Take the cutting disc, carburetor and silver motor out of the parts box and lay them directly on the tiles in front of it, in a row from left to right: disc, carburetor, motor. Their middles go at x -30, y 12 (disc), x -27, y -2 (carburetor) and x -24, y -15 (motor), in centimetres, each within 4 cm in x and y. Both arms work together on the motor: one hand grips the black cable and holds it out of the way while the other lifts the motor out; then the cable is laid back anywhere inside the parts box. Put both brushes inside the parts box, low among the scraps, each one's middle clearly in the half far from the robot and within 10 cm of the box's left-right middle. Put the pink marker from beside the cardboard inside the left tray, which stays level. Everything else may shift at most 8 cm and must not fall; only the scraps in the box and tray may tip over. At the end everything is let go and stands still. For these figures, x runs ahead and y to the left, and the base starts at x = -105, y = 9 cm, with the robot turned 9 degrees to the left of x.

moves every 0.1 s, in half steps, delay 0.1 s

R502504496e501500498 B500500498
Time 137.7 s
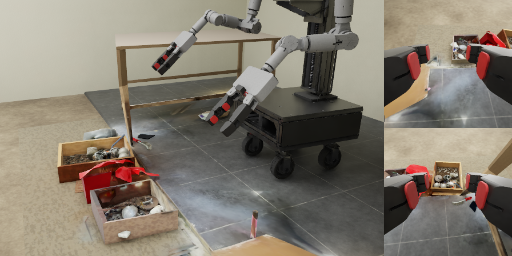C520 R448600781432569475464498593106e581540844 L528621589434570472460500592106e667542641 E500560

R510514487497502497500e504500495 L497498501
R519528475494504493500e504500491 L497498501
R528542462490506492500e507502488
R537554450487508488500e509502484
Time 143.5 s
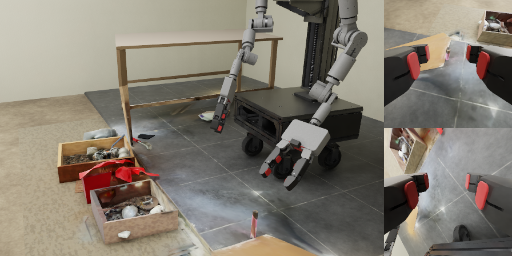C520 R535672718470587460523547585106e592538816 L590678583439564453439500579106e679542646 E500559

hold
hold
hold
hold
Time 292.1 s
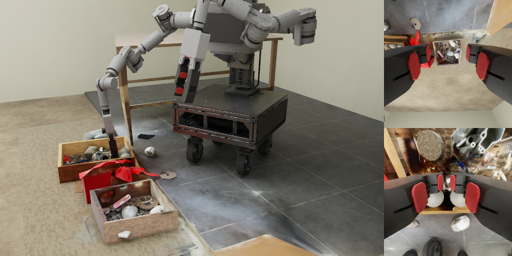C520 R385722736511599503473500596029e402576784 L492601629479597490536498407106e576526643 E500559

R502506499
R499504498
R500506500
R500504500500500500507
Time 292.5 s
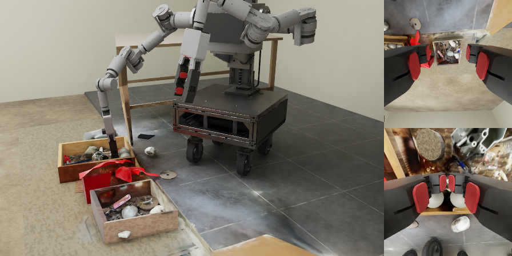C520 R385723736511599503473500596012e403577782 L492601629479597490536498407106e576526643 E500559

R500504500500500500513
R500506500500500500510
R500506500
R500506500
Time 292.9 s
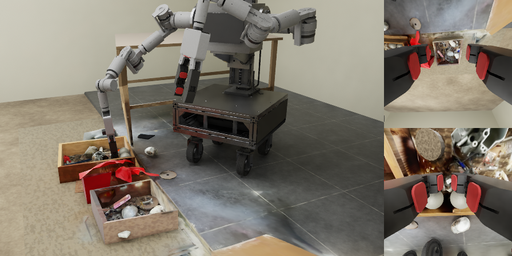C520 R385724736511599503473500596029e403577782 L492601629479597490536498407106e576526643 E500559

R500506500
R502506499
R500504500500500500510
R500502500500500500513
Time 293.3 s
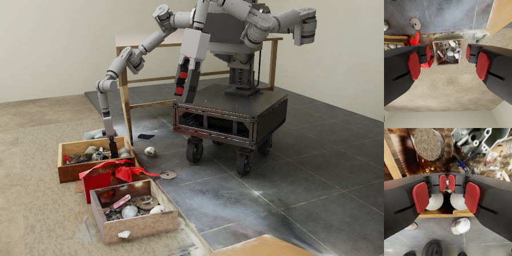C520 R385725736511599503473500596021e404578781 L492601629479597490536498407106e576526643 E500559

R500500500500500500507
hold
hold
hold
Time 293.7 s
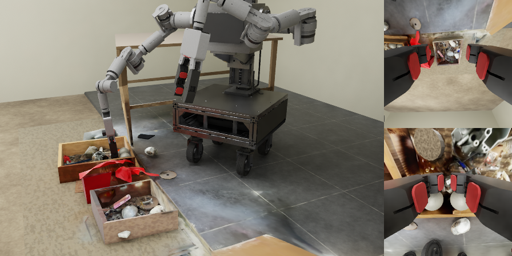C520 R385726736511599503472500596023e404578781 L492601629479597490536498407106e576526643 E500559

hold
R500500500500500500509
R499500498500500500514
R500500500500500500510
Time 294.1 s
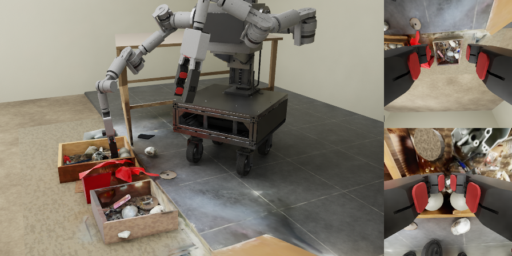C520 R385726736511599503473500596027e404578781 L492601629479597490536498407106e576526643 E500559

hold
hold
hold
hold
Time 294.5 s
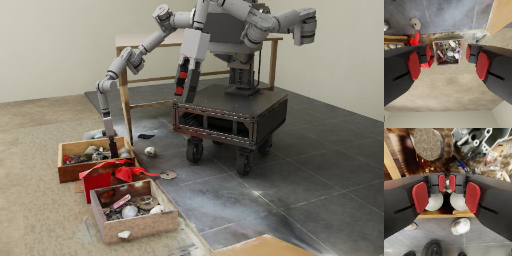C520 R385726736511599503472500596015e404578780 L492601629479597490536498407106e576526643 E500559

R500498500500500500509
R500498500500500500514
hold
hold
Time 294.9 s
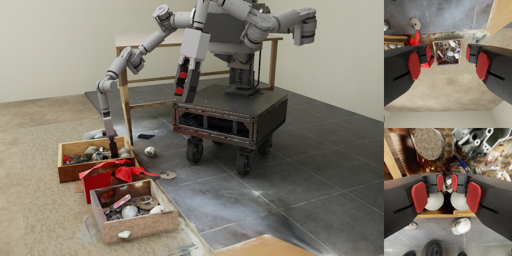C520 R385726736511599503472500596029e404578780 L492601629479597490536498407106e576526643 E500559

hold
hold
R500500500500500500508
R500500500500500500514
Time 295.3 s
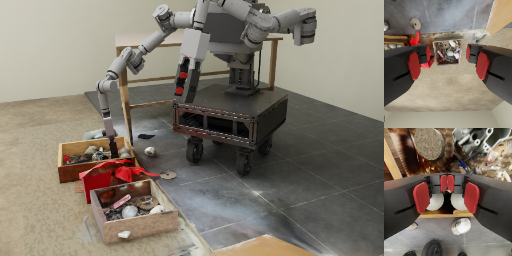C520 R385726736511599503472500596018e404578780 L492601629479597490536498407106e576526643 E500559

R500500500500500500508
hold
hold
hold
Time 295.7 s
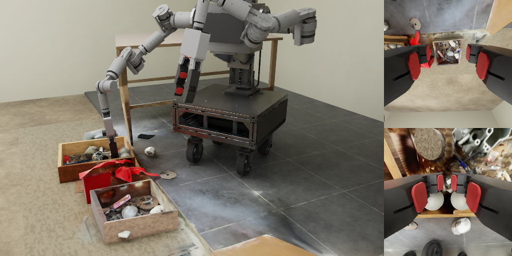C520 R385726736511599503472500596024e404578780 L492601629479597490536498407106e576526643 E500559

hold
R500500500500500500509
R500500500500500500509
hold
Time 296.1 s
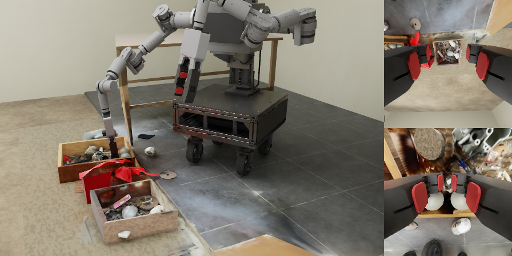C520 R385726736511599503472500596030e404578780 L492601629479597490536498407106e576526643 E500559

hold
hold
hold
R500498500500500500508
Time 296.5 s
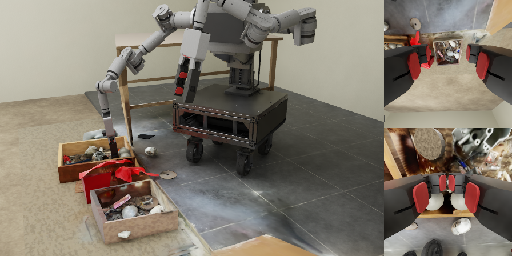C520 R385726736511599503472500596012e404578780 L492601629479597490536498407106e576526643 E500559

R500498500500500500513
R500500500500500500510
hold
hold
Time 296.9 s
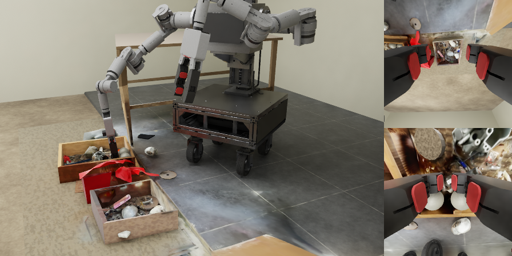C520 R385726736511599503473500596030e404578780 L492601629479597490536498407106e576526643 E500559

hold
hold
R500500500500500500507
R499500498500500500513
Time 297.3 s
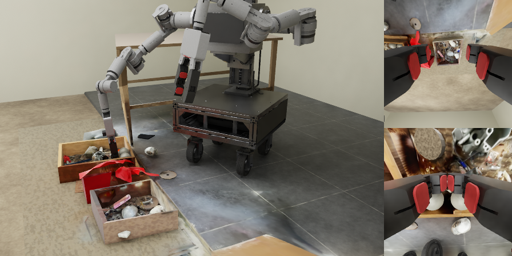C520 R385726736511599503473500596016e404578780 L492601629479597490536498407106e576526643 E500559

R500500500500500500507
hold
hold
hold
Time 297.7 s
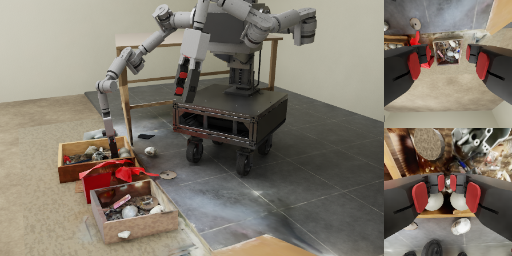C520 R385726736511599503473500596019e404578780 L492601629479597490536498407106e576526643 E500559

R500500500500500500507
R500500500500500500514
R500498500500500500510
hold
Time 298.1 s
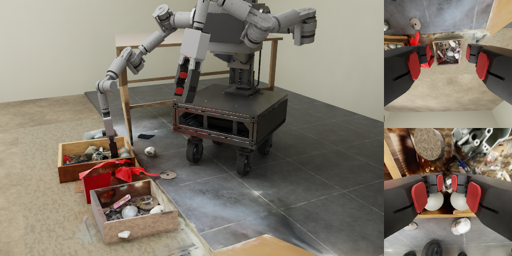C520 R385726736511599503473500596030e404578780 L492601629479597490536498407106e576526643 E500559

R499498503500500500523
R500496504499500498530
R501496506499500498533
R500494507500500500535
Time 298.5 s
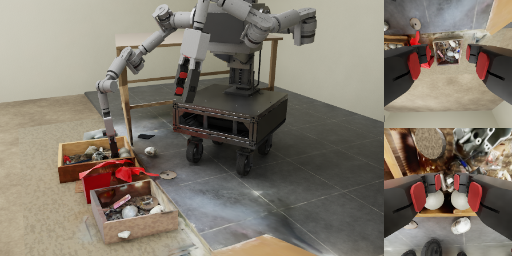C520 R386726736512599503472501596060e404578781 L492601629479597490536498407106e576526643 E500559

R499494505500500500533
R499496505500500500530
R500496504500500500507
hold
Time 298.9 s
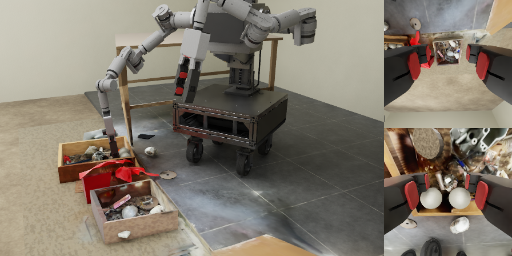C520 R385725737512599502472501596106e403577783 L492601629479597490536498407106e576526643 E500559

hold
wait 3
R500506500
R500514500
R502516499
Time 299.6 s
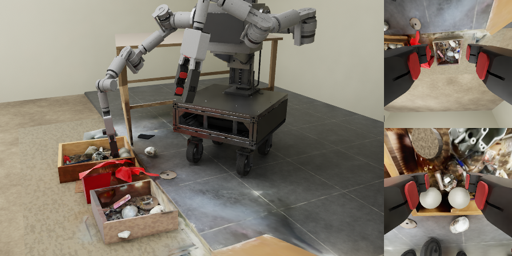C520 R385725738512599503472501596106e403577783 L492601629479597490536498407106e576526643 E500559

R503516498
R506516499
R504516500
R502516499
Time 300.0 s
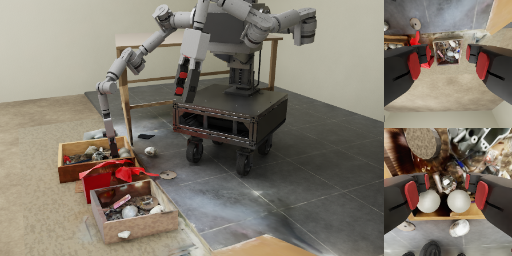C520 R385729738512599503473501596106e405579781 L492601629479597490536498407106e576526643 E500559

R503514498499500503500
R503508501499500503479e502504503
R499504503500500500479
R500502500500500500477
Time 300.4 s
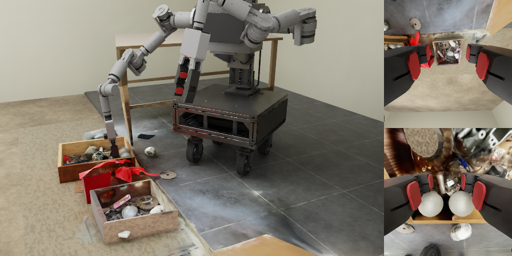C520 R386731737511599502472501596081e407581780 L492601629479597490536498407106e576526643 E500559

R500502500500500500484
R502502499500500500491
R503502498500500500484
R500502500500500500478
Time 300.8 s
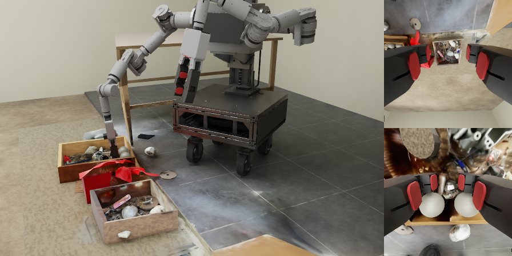C520 R385732738510599502472501596045e407581779 L492601629479597490536498407106e576526643 E500559

R500502500500500500494
R502502499500500500476
R500502500500500500477
R499500498500500500477
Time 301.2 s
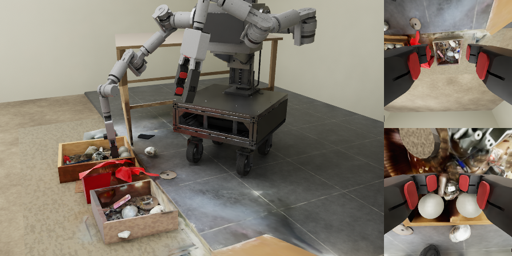C520 R385732738510599503473500596033e407581779 L492601629479597490536498407106e576526643 E500559

hold
R481460495499500503490
R461420488498500508490
R473400490498502508490
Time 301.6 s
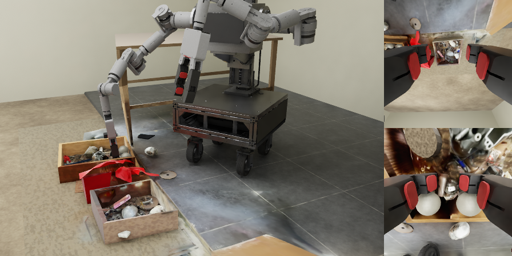C520 R385728737509600502472500596033e405579783 L492601629479597490536498407106e576526643 E500560

R492394493498500508490
R511402482500512504490
R524410470501524502490
R537416460500528500490
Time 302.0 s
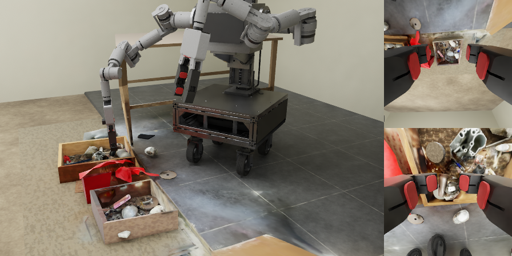C520 R385706734505600501479500598033e396569793 L492601629479597490536498407106e576526643 E500560

R543418454500532500490
R544418449500532500490
R544418449500532500490
R547418450500532500490
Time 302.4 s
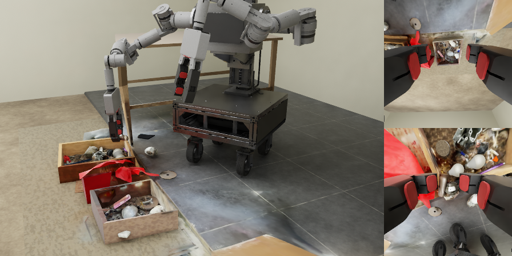C520 R394689725506600500504500600033e394565792 L492601629479597490536498407106e576526643 E500560

R548418451499532498490
R525452472499518498490
R505488493
hold
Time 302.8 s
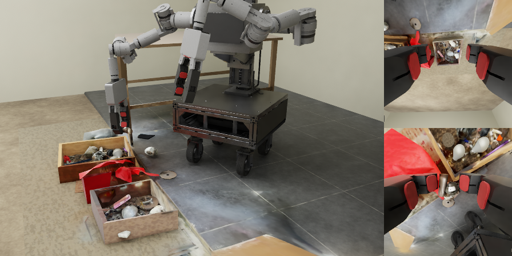C520 R402675714507600497520502598032e393563787 L492601629479597490536498407106e576526643 E500560

hold
hold
hold
hold
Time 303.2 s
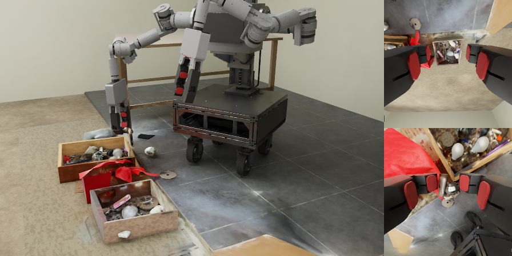C520 R402676715507600498520501598032e393563787 L492601629479597490536498407106e576526643 E500560

hold
hold
hold
hold
